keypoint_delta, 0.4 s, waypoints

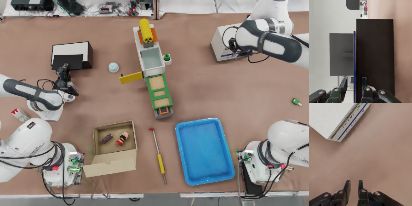R 406 798 557, 0 100 0, 79 0 -61, 15. L -553 972 606, 8 5 100, 1 100 -5, 26. Camera 1053, -1 94 35, 100 1 0

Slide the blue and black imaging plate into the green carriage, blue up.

R500500500504500497497500503 L499495496501499501501499501
